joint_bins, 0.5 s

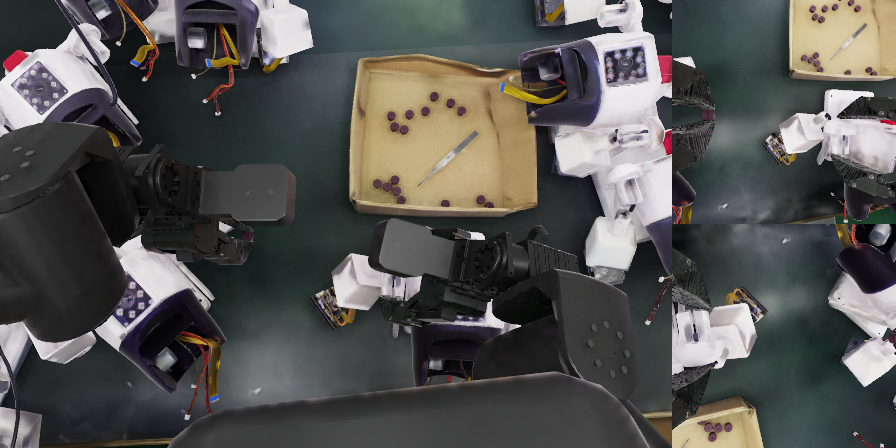R joints 15 -22 35 -131 53 57 71, 239 -59 145, 11 42 -90, 96 -28 -1, 53. L joints -52 55 -77 -139 10 70 -49, 288 109 219, -3 -28 -96, -100 10 0, 11. Camera 159 13 979, 18 -1 -98, -6 -100 0

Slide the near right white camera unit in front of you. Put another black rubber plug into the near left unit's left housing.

126 129 130 129 130 130 130 198 130 174 131 104 130 106 124 16
